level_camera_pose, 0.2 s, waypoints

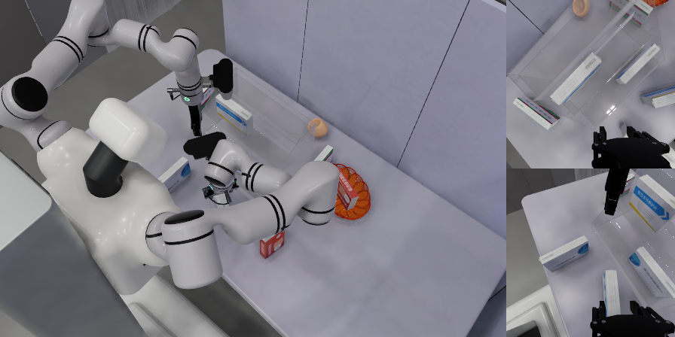R -92 1189 667, -8 94 34, 95 -4 32, 47. L -154 1139 847, 0 99 10, 2 10 -99, 43. Camera 1315, 0 85 53, 100 1 0
R477797417492594534595496532047 L461785462500599510502510401043

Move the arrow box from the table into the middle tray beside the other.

R477797417492594534595497532047 L457787458500600508518508402043
